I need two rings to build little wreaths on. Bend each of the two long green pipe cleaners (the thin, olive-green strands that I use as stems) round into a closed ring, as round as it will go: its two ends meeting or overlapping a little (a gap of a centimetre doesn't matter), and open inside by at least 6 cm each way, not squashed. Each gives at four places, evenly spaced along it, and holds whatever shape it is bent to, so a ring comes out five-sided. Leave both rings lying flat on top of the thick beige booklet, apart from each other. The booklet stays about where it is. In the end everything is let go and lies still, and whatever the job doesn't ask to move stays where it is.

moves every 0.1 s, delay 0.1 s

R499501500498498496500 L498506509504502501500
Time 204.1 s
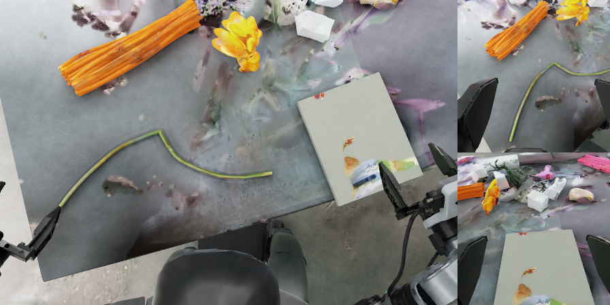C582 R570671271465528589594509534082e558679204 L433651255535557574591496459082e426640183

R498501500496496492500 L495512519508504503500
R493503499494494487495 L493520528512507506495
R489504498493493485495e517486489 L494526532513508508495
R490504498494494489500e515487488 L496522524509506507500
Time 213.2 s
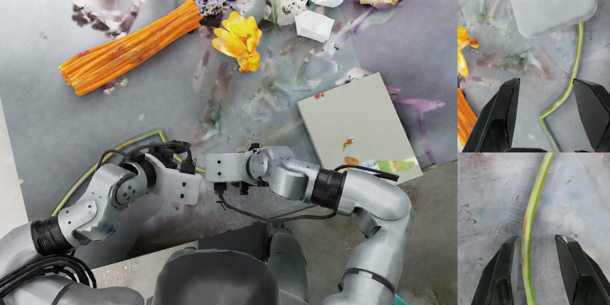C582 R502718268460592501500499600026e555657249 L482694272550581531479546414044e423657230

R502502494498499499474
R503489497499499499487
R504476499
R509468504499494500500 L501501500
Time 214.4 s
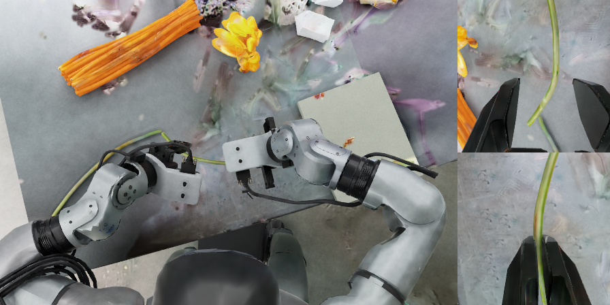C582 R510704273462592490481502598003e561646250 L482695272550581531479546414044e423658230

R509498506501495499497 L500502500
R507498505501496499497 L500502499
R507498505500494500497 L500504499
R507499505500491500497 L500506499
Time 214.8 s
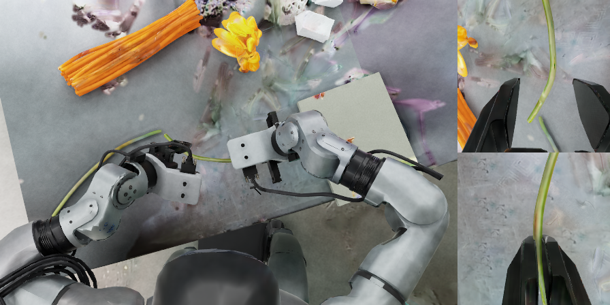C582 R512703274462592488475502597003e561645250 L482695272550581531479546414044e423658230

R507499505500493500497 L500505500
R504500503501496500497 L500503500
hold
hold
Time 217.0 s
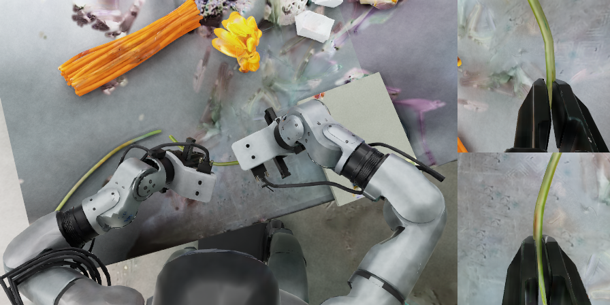C582 R513703274463591480454501589003e559646251 L488706273554581523467546417004e428664233

R498500495498478503497 L502497496498520496497
R498500495498478503497 L502496496498520496497
R498500495498478503497 L502496495498521497497
R498500495498478502497 L503496494498521497497
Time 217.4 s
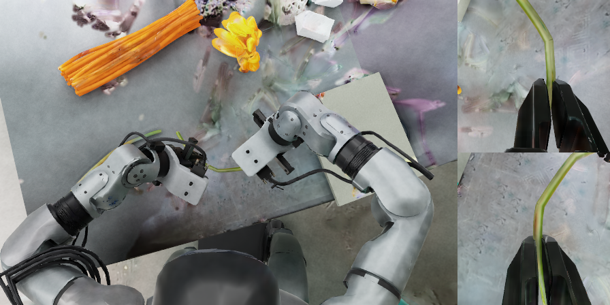C582 R511704272466589468433501574003e555648253 L489706272561579508450546427004e428663235

R498500494497478502497 L503497493497521497497
R498499494497478502497 L503498492497520497497
R498499494497478502497 L503498493497520497497
R498499495497478501497 L503498493497520498497
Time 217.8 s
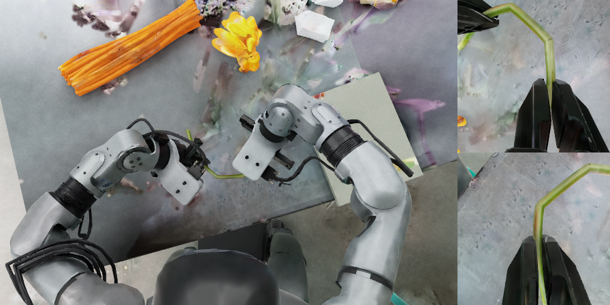C582 R510704270474587457416501554003e548650255 L490705270564576491435547440004e432664240

R498499494497479501497e470501506 L502498493497520498497
R499498497498486501497e479497505 L501498495497513499497
R501499497498490501497 L501497496498510499497
R501501496498491500497 L500497496498510499497
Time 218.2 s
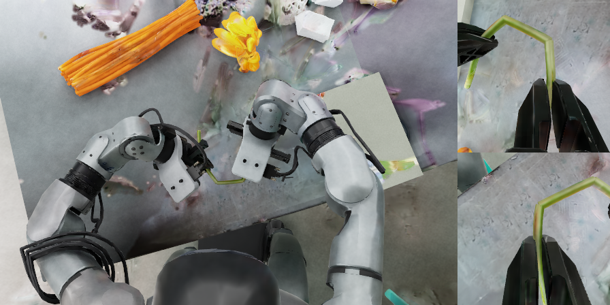C582 R508703268481585451407500536003e540650257 L491705268562575477426546451004e436665244

R502501497499493499497 L500497498499507499497
R503501499499496499497 L500497499499504499497
R504501500 L499497500
R504501501 L499498501
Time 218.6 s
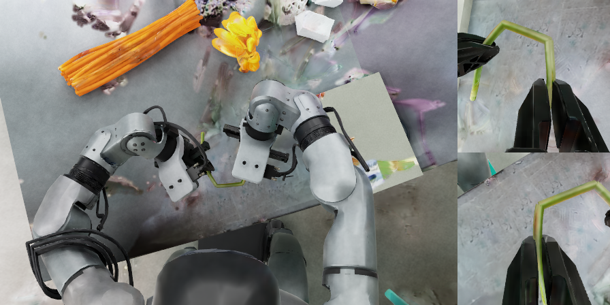C582 R508704267483584448405500530003e537650257 L492705267561574473424547455004e437665245

R504500501 L499497501
R504500501 L499497501
R504500501 L499498501
R504501501 L499498501
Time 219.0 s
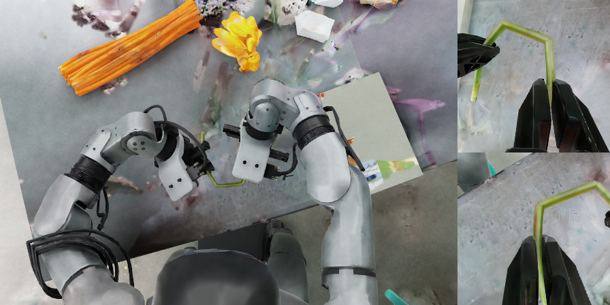C582 R508703268483584448405499530003e536650257 L492705267561574472424547455004e438665245

R504501501
R503501500
R503500500
R502500500
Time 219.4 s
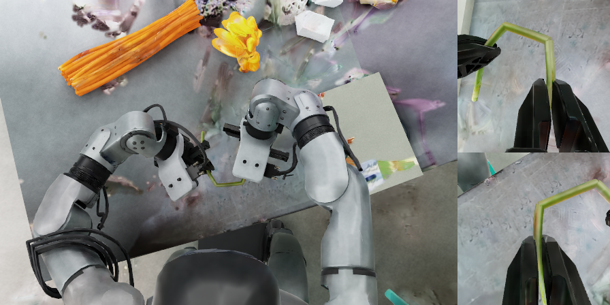C582 R508703268483584448405499531003e536650257 L492704267561574472424547455004e438665245

R502500500
R502500500500500499515
R502500500500500499515
R501500500500500500511
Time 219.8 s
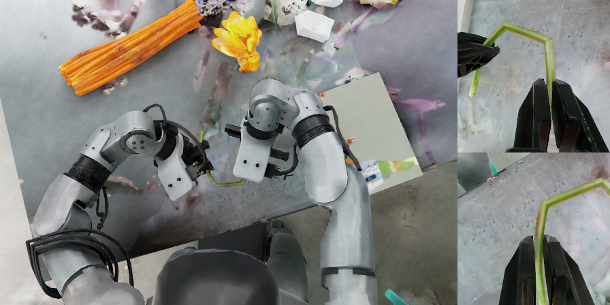C582 R510704268487584448404503529015e536650257 L491704267560575472423545456004e437665245

R495499500 L503500500
R495499500 L502500500
R495499500 L502500500
R495500501 L502500500
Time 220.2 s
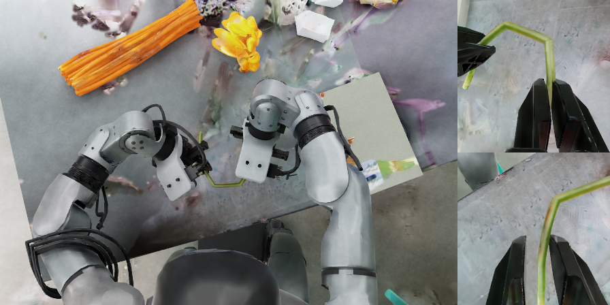C582 R510704267487584448404503529016e537648258 L491705267560575472423545456004e437665245

R497501505508500504513
R498502508515500507513
R503504508516498509508
R502508506513498512500
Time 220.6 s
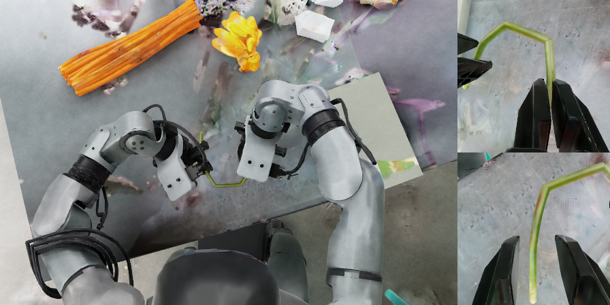C582 R510703271480590461405492530029e541644258 L491705267560575472423546456004e437665245

R500509510511500515500
R501507513511502516500
R499507513514504514500
R500505514517507511500
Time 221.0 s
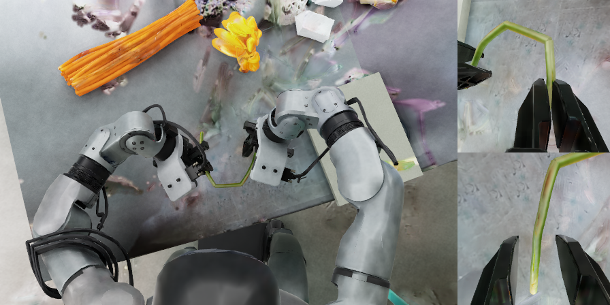C582 R511706275464590475409472530029e547642257 L491705267560575472423546456004e437665245

R498505509515506508500
R494502507513505507500 Le498495502
R493501504508502504470 Le498495502
R495500502504501503470
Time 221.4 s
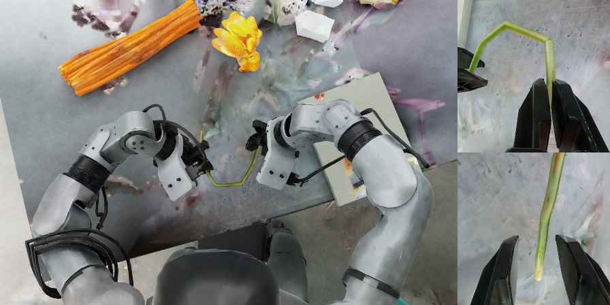C582 R512708278457590492413462531017e553639255 L491705268560575473423546456004e437664245

R495500500501500502483
R496500499
R496500499
R497500499
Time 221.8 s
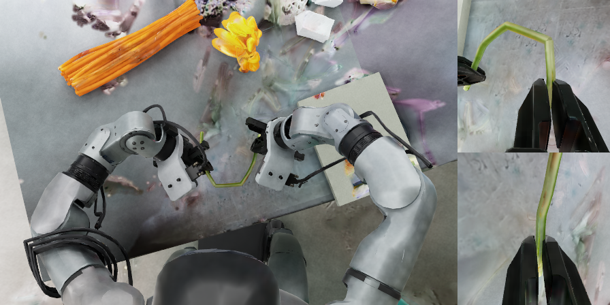C582 R511708278457590493413461530003e554639255 L491705267560575472423546456004e437664246

R497499500 L500499501500500500515
R498499500 L500499501500500500515
L500499501500499500511
hold
